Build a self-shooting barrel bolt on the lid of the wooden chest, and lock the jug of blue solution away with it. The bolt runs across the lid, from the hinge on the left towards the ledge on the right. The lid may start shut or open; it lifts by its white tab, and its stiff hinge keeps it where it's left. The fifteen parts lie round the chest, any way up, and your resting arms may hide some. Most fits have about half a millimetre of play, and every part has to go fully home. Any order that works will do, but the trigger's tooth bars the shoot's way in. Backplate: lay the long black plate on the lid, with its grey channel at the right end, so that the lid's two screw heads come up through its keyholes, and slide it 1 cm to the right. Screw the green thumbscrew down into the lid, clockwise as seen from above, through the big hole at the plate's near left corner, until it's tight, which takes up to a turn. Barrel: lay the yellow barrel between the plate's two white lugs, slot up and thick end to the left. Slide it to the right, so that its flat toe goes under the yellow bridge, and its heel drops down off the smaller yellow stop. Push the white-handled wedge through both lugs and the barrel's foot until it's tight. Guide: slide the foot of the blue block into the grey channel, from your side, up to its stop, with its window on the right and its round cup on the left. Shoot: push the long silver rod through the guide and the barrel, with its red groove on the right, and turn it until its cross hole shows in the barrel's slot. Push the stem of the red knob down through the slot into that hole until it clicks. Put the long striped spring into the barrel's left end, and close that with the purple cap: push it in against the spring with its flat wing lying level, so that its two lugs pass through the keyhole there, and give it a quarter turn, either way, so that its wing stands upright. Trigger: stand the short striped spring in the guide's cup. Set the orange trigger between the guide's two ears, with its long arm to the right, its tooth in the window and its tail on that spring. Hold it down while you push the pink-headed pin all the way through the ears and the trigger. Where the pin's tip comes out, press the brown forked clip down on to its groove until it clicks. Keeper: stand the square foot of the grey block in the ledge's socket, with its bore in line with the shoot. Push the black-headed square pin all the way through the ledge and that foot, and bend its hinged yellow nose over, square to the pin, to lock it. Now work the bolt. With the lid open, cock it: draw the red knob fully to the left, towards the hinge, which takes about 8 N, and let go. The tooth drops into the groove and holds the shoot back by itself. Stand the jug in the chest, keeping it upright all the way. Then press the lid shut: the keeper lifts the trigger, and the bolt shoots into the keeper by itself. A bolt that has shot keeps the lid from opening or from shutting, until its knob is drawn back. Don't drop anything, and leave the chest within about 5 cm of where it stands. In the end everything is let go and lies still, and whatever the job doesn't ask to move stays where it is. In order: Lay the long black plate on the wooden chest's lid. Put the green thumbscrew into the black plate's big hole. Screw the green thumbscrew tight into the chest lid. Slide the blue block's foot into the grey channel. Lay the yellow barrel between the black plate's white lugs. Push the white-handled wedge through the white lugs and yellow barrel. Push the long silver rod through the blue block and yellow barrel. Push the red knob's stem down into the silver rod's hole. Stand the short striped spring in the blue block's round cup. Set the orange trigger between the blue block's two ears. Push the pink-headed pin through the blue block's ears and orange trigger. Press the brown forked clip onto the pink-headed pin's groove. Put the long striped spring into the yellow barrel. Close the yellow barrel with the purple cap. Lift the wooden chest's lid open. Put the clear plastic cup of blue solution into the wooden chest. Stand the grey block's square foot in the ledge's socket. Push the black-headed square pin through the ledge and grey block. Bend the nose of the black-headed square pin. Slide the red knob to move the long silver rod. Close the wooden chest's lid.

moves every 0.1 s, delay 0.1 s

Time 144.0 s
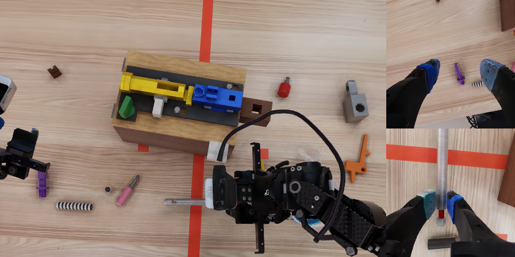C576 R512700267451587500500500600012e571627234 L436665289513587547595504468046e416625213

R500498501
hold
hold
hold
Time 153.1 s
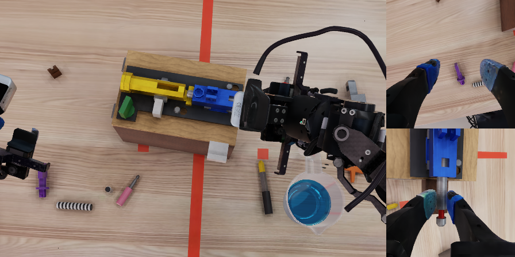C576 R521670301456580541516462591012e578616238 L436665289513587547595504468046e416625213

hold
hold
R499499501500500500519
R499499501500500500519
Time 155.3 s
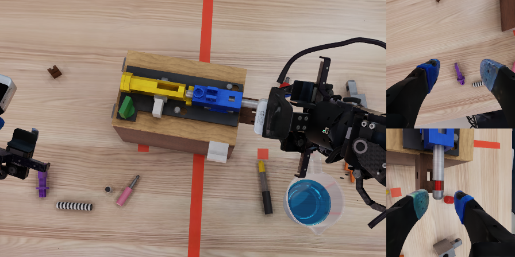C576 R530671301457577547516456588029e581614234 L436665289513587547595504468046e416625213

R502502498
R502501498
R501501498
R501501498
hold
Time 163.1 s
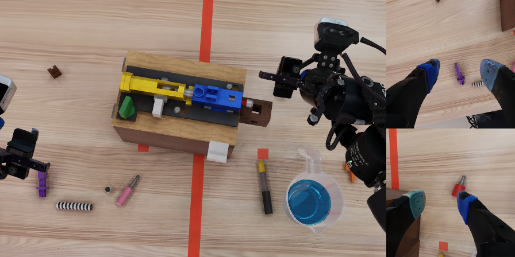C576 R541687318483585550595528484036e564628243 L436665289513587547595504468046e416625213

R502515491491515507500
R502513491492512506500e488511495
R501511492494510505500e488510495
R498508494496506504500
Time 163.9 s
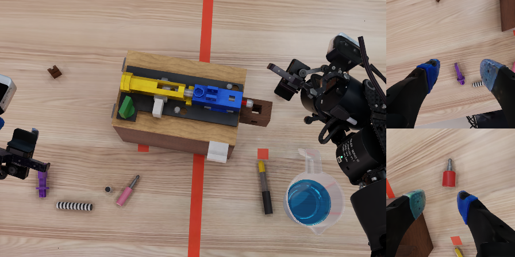C576 R542693315484590542583535456036e559632242 L436665289513587547595504468046e416625213

R500507494496505503500
R500505496498503501500e493505497
R499503497e494505497
R497503496
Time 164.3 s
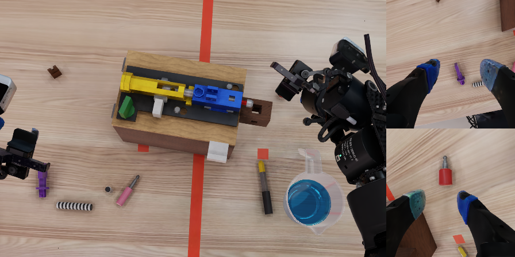C576 R543694314485590540580535451036e558632242 L436665289513587547595504468046e416625213

R498503496
R500502497
R500501498
hold
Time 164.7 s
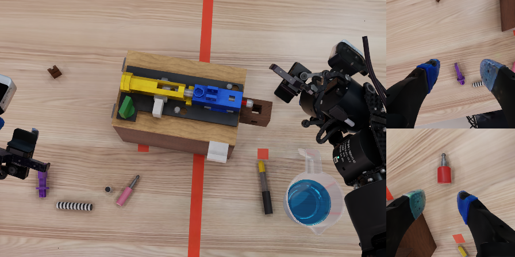C576 R543695313484591540580535451036e557633241 L436665289513587547595504468046e416625213

hold
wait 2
R499506504
R499512508
R497515509501499500496
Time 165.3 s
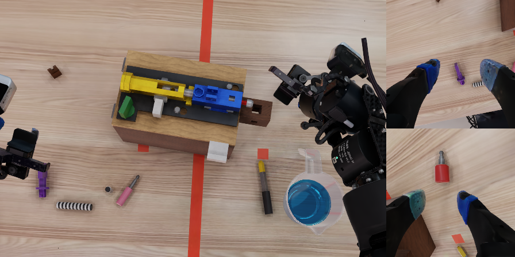C576 R543699312484591538579535450036e555633243 L436665289513587547595504468046e416625213

R495512512
R495513511
R495514511
R495506509
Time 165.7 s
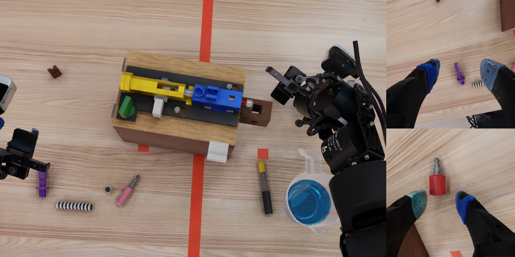C576 R542705316483590539579536451033e550631248 L436665289513587547595504468046e416625213

R496500505
R497499502
R500500501500500499467
R500500501500500499467
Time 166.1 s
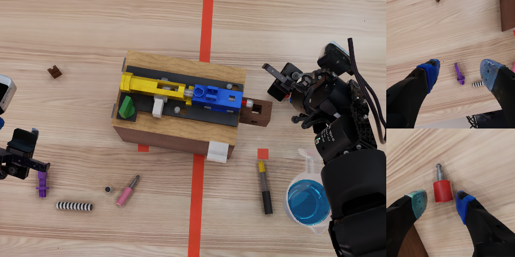C576 R541705317483590540579536450022e548630250 L436665289513587547595504468046e416625213

R499499501501500499478
R499499501501500499478
R500499502501499500478
R502495497
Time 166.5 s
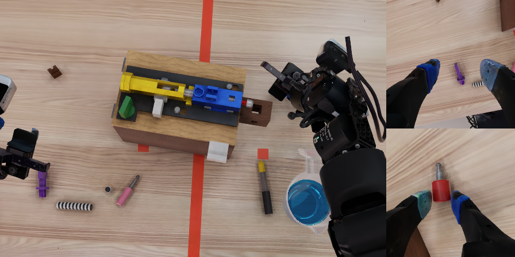C576 R541704318484590540579536451022e548630250 L436665289513587547595504468046e416625213

R501487497499501500490
R501481499
R504483498
R504490498
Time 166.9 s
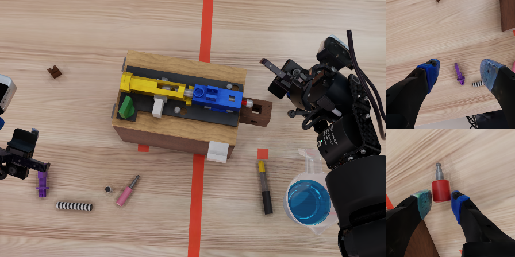C576 R540698317484590540579536451022e551631247 L436665289513587547595504468046e416625213

R504497499
R504501498
R503500499
R502500499
R502500499
R502500499
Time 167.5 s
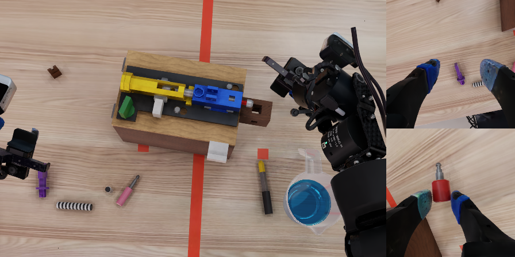C576 R540697317484590540580536451022e552632246 L436665289513587547595504468046e416625213

hold
hold
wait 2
R503496503505495496490 L513497500499508500500
R507492506510491491490 L526495499499515500500
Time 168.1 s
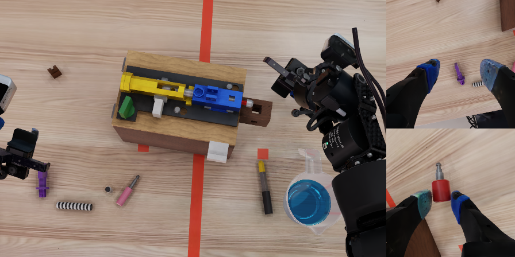C576 R541697318484590541581536453022e554632245 L438666288514588545594503465046e416625215

R509491507513489489490 L532492501499518500500
R508491505513489490490 L532491501499519500500
R507490502512489490490 L531490501500519500500
R507490501512489490490 L530490500500518500500e495494519
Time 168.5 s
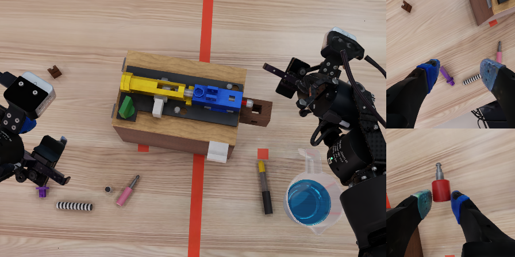C576 R544692320490583555591529472022e558633241 L451664287525589537581501442046e416625220

R504489500513489491490 L530491499500518500500e495493520
R503490498513489491490 L528491499500519501500
R500490496513488491490 L529490500501518500493
R499490494512488491490 L531490500501518499493
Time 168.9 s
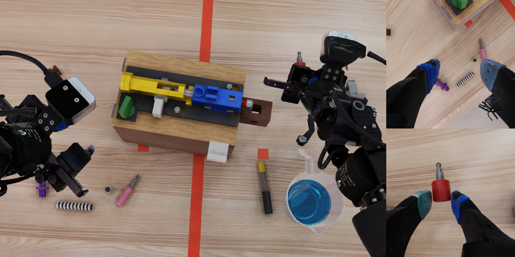C576 R545687321491572568598520491022e562633235 L462662285533591527564500423044e416624227

R498489492512489491490 L532491498500518499493e502496524
R497489491513489491490 L532491498500518498500e502493526
R495489489513489491490 L528490498501519500494
R495489487513490491490 L528490499501518500495
